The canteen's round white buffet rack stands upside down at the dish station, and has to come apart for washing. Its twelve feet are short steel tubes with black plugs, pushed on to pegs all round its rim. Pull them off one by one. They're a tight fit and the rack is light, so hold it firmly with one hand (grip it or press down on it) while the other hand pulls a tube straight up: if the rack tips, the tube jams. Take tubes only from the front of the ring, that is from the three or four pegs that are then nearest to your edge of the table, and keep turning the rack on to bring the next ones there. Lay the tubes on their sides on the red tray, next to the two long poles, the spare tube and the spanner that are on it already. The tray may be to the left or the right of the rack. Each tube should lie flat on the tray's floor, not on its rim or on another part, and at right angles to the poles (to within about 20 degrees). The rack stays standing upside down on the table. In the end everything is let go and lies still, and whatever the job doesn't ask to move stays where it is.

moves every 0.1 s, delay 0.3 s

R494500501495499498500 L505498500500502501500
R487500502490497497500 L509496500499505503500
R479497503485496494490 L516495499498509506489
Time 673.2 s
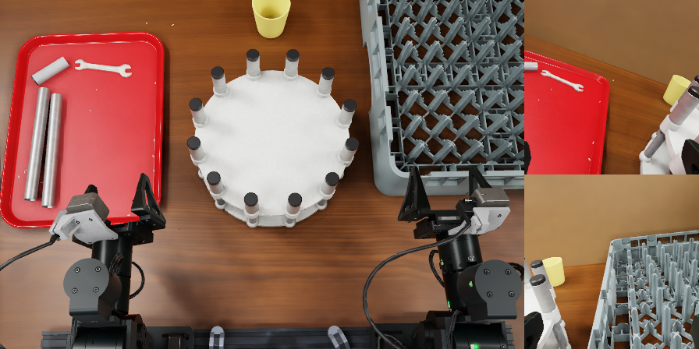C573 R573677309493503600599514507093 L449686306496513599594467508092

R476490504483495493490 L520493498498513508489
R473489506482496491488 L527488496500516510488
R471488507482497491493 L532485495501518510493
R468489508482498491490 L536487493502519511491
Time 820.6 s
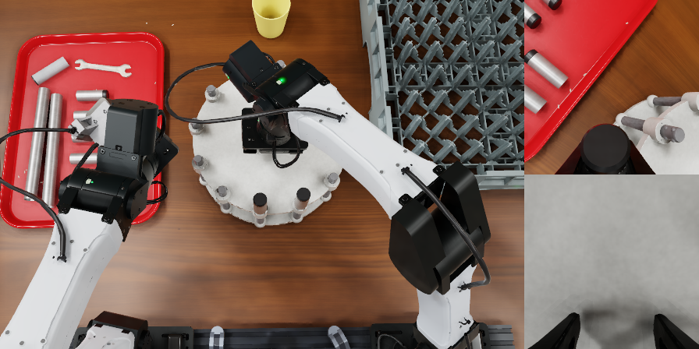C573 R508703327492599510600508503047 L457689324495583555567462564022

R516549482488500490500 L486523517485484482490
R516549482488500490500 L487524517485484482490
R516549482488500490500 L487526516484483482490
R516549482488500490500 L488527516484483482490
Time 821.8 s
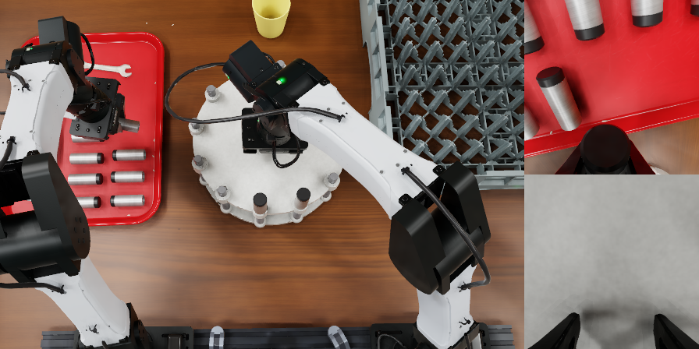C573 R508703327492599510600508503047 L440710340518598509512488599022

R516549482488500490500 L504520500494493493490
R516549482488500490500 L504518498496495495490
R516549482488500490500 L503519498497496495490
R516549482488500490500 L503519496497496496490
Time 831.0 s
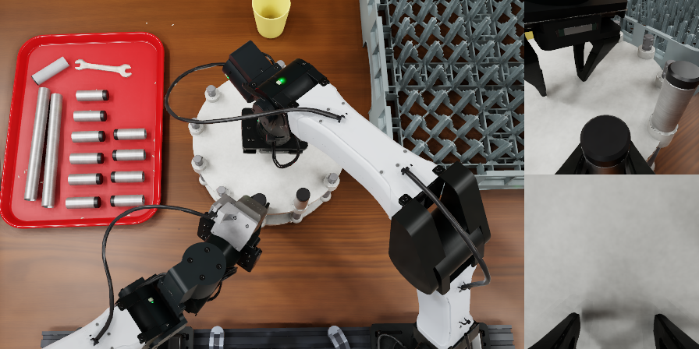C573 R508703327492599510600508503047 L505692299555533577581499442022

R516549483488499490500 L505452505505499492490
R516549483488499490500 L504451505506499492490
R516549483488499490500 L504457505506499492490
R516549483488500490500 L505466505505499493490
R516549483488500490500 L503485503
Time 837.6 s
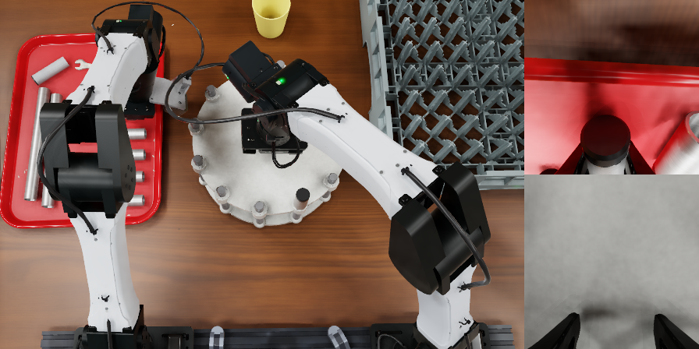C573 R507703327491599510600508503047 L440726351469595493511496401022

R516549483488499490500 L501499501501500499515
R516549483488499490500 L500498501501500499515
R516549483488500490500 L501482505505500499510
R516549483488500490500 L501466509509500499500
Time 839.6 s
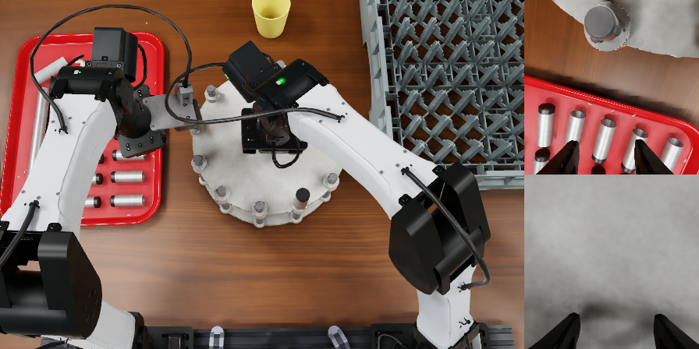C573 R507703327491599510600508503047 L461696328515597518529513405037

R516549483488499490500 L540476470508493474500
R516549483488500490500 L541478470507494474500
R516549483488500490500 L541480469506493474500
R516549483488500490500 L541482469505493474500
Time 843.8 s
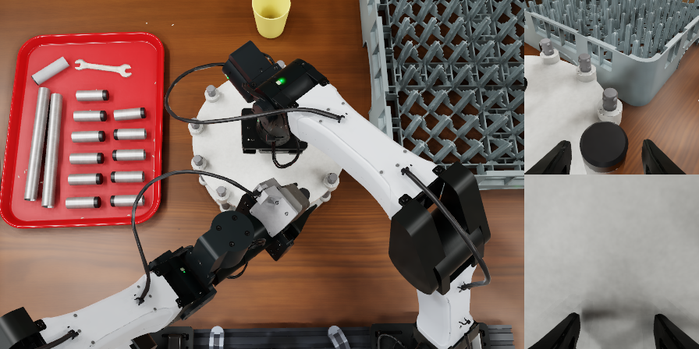C573 R507703327491599510600508503047 L523690301573533559563498422032

R516549483488499490500 L501492501502501499488
R516549483488499490500 L503486502503501497488
R516549483488499490500 L504478503505501495490
R516549483488500490500 L506470505506501494490
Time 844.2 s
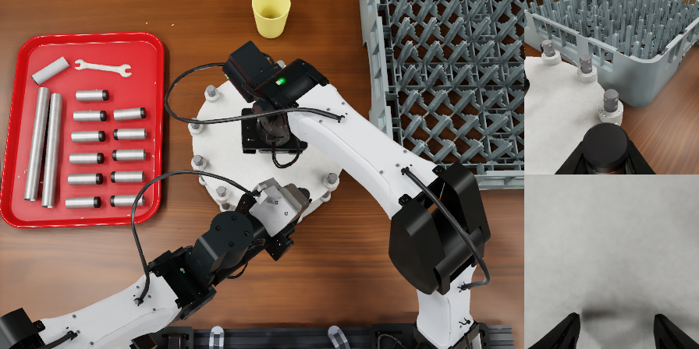C573 R507703327491599510600508503047 L523690301573533559563498423022

R516549483488500490500 L506463505506501493490
R516549483488500490500 L506454505507501493490
R517549483488499490500 L506451505507501493490
R517549483488499490500 L506450505507501493490
R517549483488499490500 L507455505507501493490
R517549483488499490500 L507463505506501494490
R517549483488499490500 L505483503502501498490
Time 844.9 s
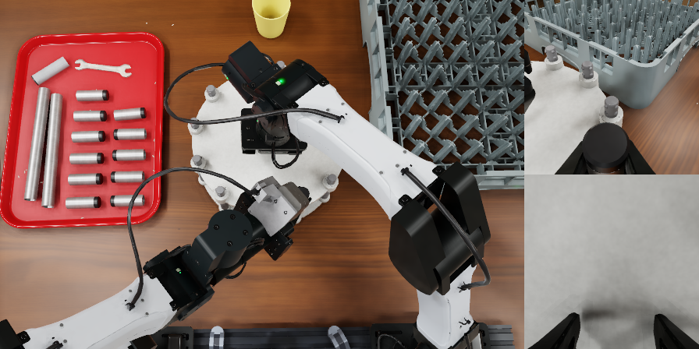C573 R507703326491599510600509502047 L522686300573533560563499423022

R517549483488499490500 L504490503
R517549483488499490500 L505489503
R517549483488499490500 L505488503
R517549483488499490500 L504491502
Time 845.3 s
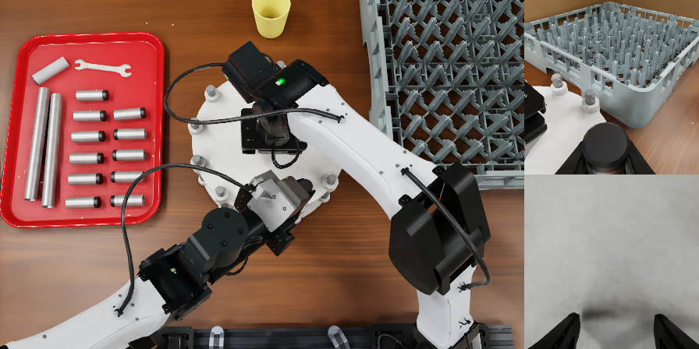C573 R507703326491599510600509502047 L523679301575527561563499423022

R517549483488499490500 L503496501
R517549483488499490500
R517549483488499490500
R517549483488499490500
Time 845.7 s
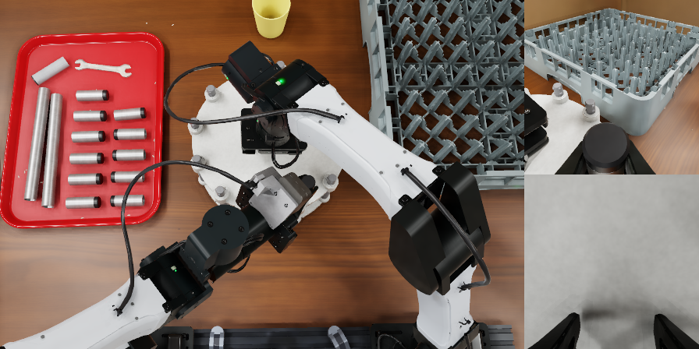C573 R507703326491599510600509502047 L524676302575525561563499423022

R517549483488499490500
R517549483488499490500
R517549483488499490500
R517549483488499490500
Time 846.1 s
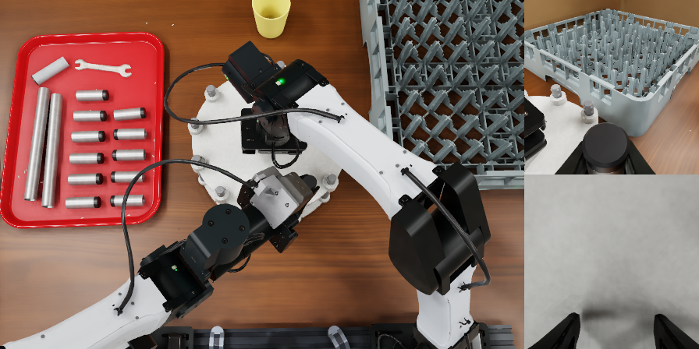C573 R507703326491599510600509502047 L524676302576525560563498422022

R517549483488499490500
R513537487488499490500 L488501499500500503490
R509525491488499490500 L476502498499501505490
R505514495488499490500 L465498496498503508490
R500501500491499492500 L462496493498506510490
R502489499497498495500 L463495492498509512490
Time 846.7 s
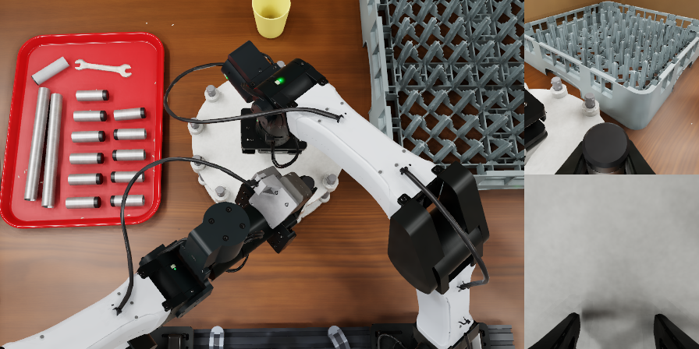C573 R507703326492599508600507502047 L522678302574530560563499422022

R502477498503497499500 L466490493499511512490
R505466494511495501500 L467490495500512512490
R509456491516493502500 L468491497500513512490
R517450485520491503500 L469494502500514513490
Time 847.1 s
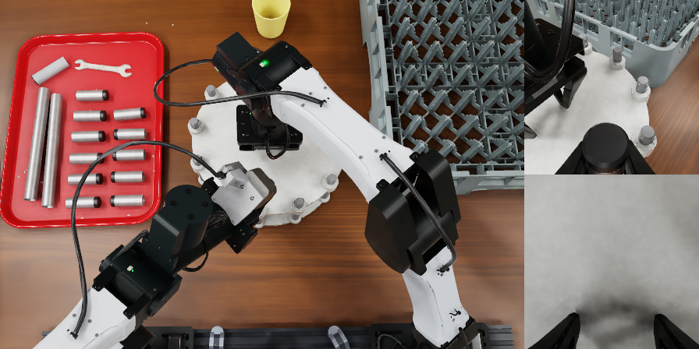C573 R508703326500600499600500502047 L504681301567549555563502422022

R522452482522491503500 L470495508500514514490
R528464478521491500500 L472500514501515514490
R531474475520491499500 L473504518501515515490
R531482475520491498500 L475506522501515515490
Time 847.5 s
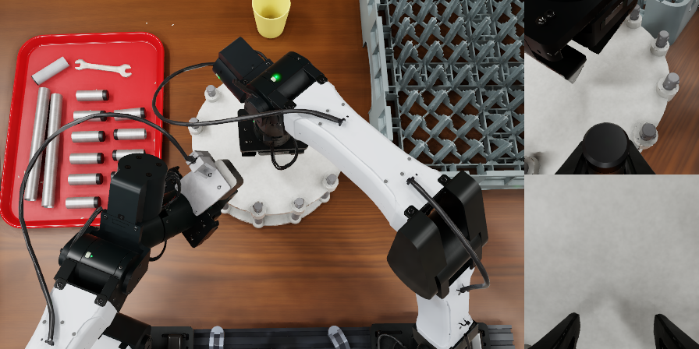C573 R509691322494599515600504509047 L490681302561565546557503418022

R531485477520492498500 L475508525500514516490
R526489483517493498500 L475511527499513517490
R522492488514495497500 L474514528499511518490
R516496494509497496500 L472516530498510519490
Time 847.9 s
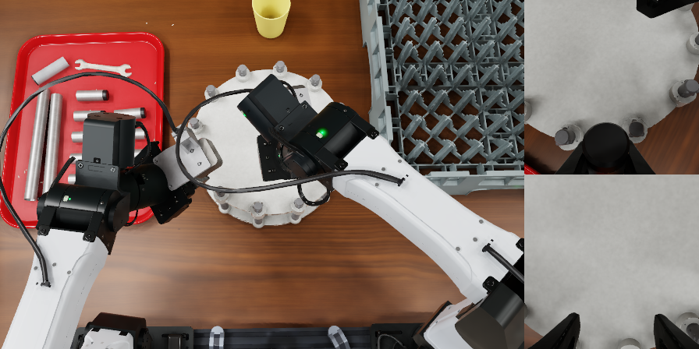C573 R516685314489593534598505518047 L480683310554577534547506412022

R512498496506498496500 L471518530497509520490
R509498499504499497500 L471520531497508520490
R508497499504499498500 L471521530496508520490
R507496499503499499500 L471521530495507521490
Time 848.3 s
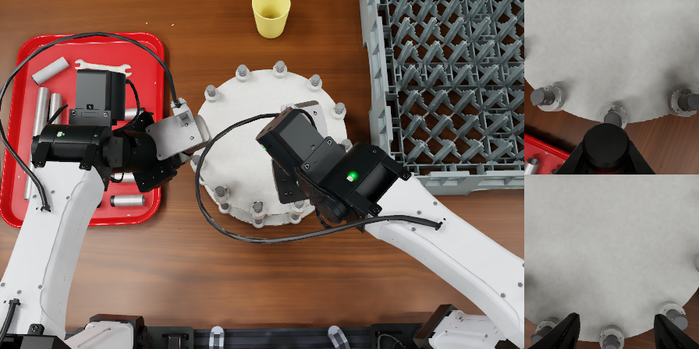C573 R519684311489590542597502522047 L473687320543587525537508407022

R507496499503499499500 L470521531495507521490
R506496499503499499500 L470522530495507521490
R504498499 L470523529494507521490
R502500500 L470523529493507522490
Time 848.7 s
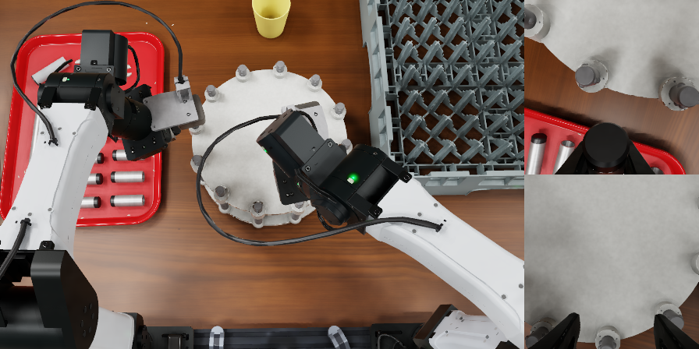C573 R520683311489590543597501523047 L465693331528594518528510404022

L470523530493506522490
L471523530494506522490
L472524529493507522490
L473524528493507522490
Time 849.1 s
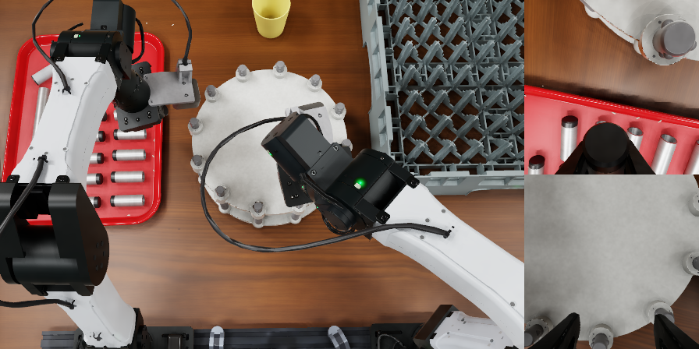C573 R521683311490589544597500524047 L458699340513599511520508402022

L473526528493507522490
L476527527493507522490
L478528526492507522490
L485521516494506517490
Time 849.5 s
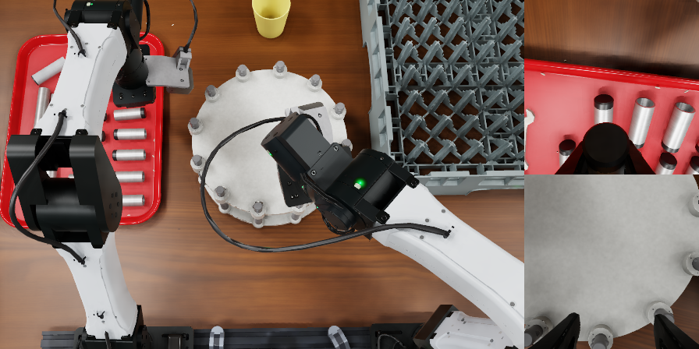C573 R521683311490589545597500524047 L449706353492600503513504401022

L488521513496504513490
L490519511497503511490
L491520512497503509490
L494519505495503508490
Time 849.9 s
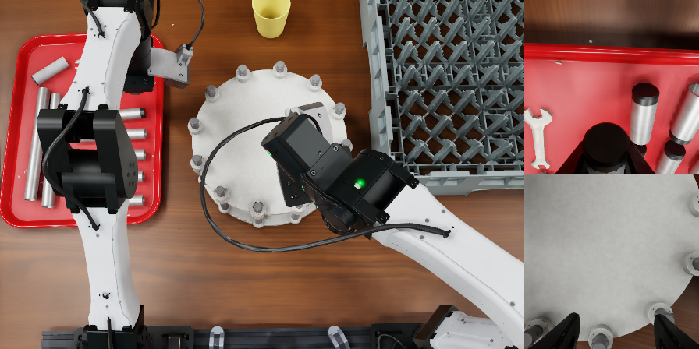C573 R521683311490589545597500524047 L444713360478598499507500400022

L496519500496502506490
L498517498498501504490
L499517497498501503490
L500519493496501503490
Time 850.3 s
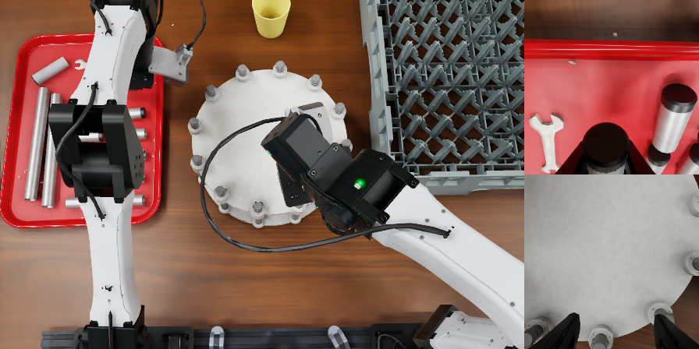C573 R521683311490589545597500524047 L442718364472596497505499400022

L500519493496501503490
L500521493496501503490
L500522492496501503490
L500522491496501503490
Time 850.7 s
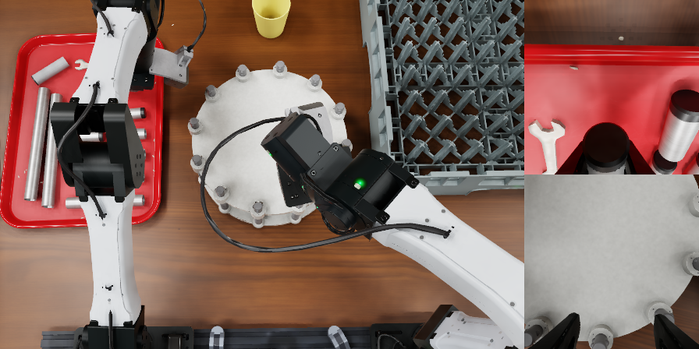C573 R521683311490589545597500524047 L441720365472596499505500400022

L500519491495501503490
L500514492496501503490
L500512493496501503490
L500512493496501503490
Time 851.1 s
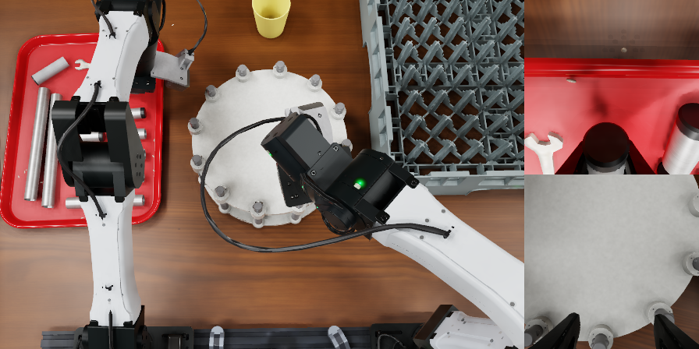C573 R521683311490589545597500524047 L442723365472596499505500400022

L500512493496500503490
L500512493496500503490
L500511493497500503490
L501508494497501502490
L500504498
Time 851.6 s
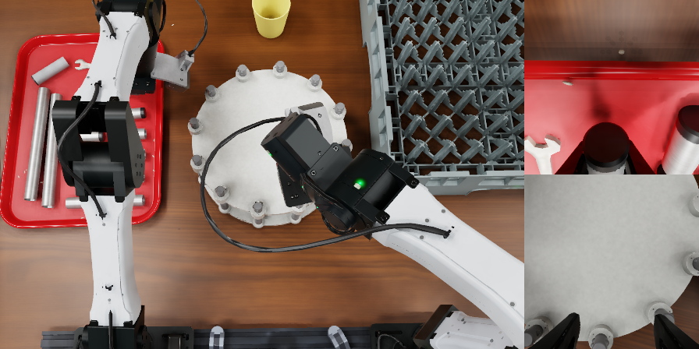C573 R521683311490589545597500524047 L441724364471596498505499400022

hold
hold
hold
L500499501501500500514
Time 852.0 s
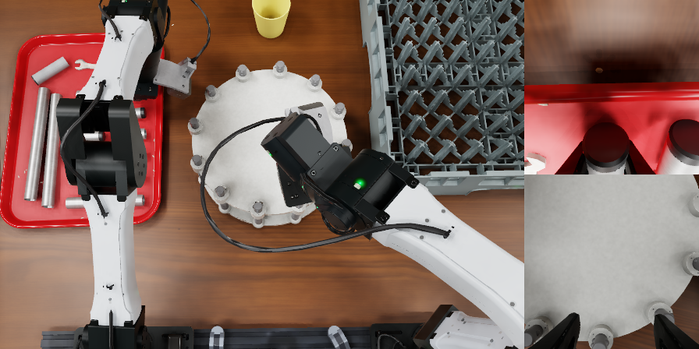C573 R521683311490589545597500524047 L441726362469595495504496400022

L500499501501500500514
L500483504504500500511
L501466507508500499500
L501451505510500499500
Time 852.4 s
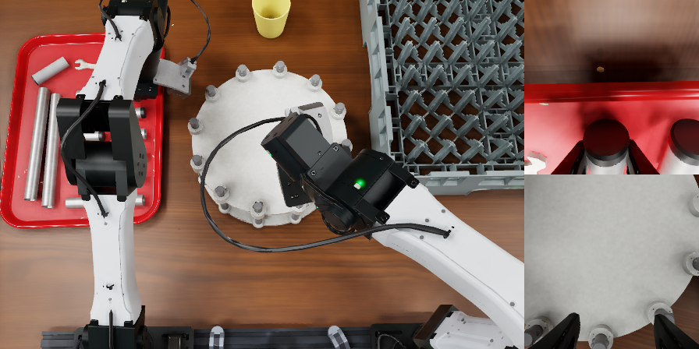C573 R521683311490589545597500524047 L441726363469595496504497400030

L501436503512500500500
L501427497516500500500
L502429489519500500500
L503438482520500501500
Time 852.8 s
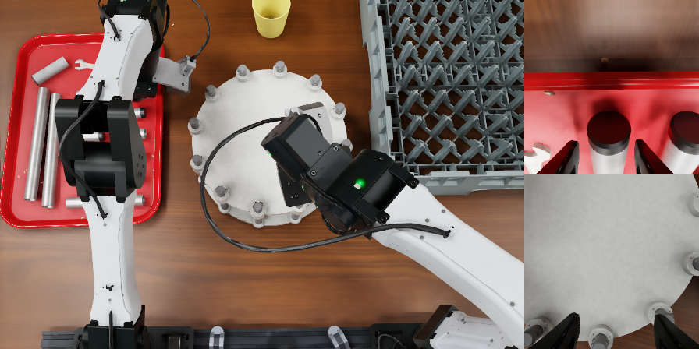C573 R521683311490589545597500524047 L441721364469595500504501400035

L503444477519499501500
L503453473518499501500
L502459472518498501500
L501465474515498501500
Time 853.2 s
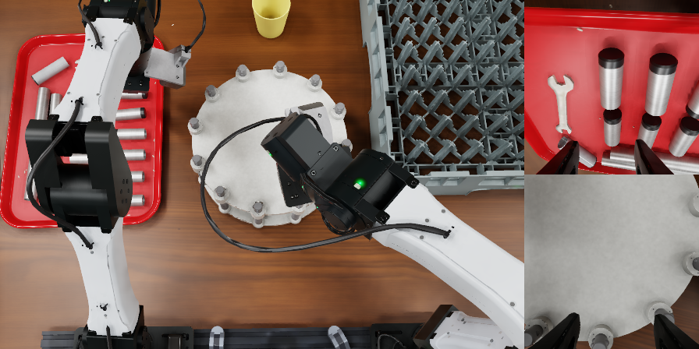C573 R521683311490589545597500524047 L442706360468594515503517401035

L501469478512498500500
L500477488509498500500
L500482494507499499500
L501486498505499499500
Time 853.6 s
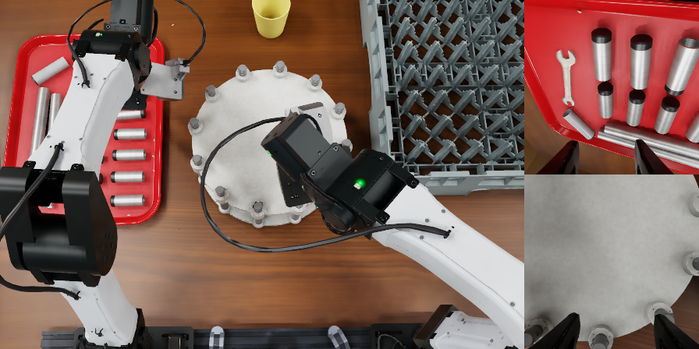C573 R521683311490589545597500524047 L443697351467590529502531405035

L501486498505499499500
L501485499505499499500
L501485499505499499500
L501486500504499499500
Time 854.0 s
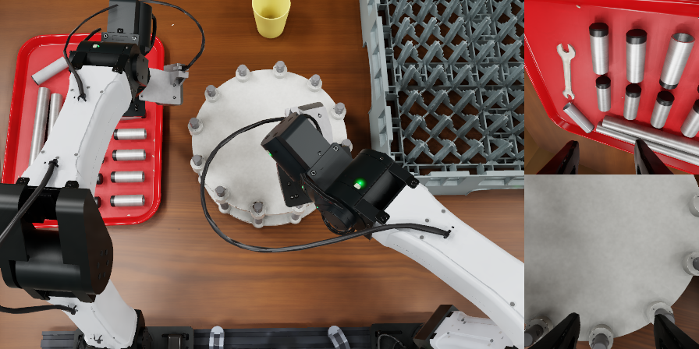C573 R521683311489589545597500524047 L442695349467589531502534406035

L501491500
L500497501
hold
hold
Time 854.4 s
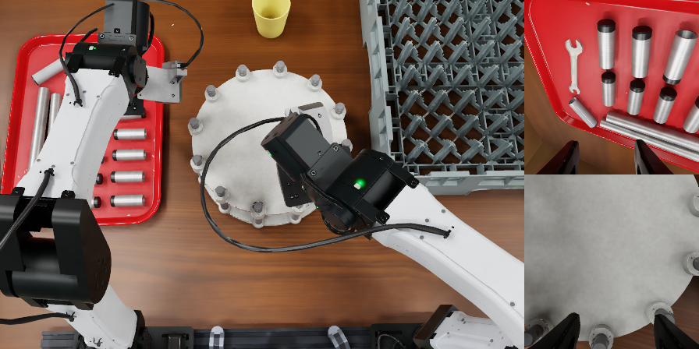C573 R521683311489589545597500524047 L442692349467588534503537407035

hold
hold
hold
hold
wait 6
